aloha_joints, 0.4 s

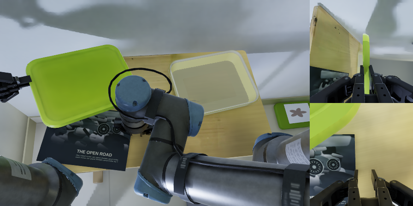R joints -24 -94 -132 -44 90 78, 282 6 38, 0 -1 -100, -22 -98 1, 28. L joints -35 -98 -124 -112 36 68, 431 316 168, 36 -90 -26, 9 -24 97, 11. Camera 82 4 753, 39 -9 -92, -10 -99 5
[-0.609, -1.718, -2.157, -1.956, 0.632, 1.182, 0.12, -0.416, -1.641, -2.311, -0.760, 1.567, 1.362, 0.32]

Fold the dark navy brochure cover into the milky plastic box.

[-0.627, -1.727, -2.135, -1.960, 0.624, 1.175, 0.00, -0.362, -1.680, -2.275, -0.757, 1.567, 1.399, 0.32]
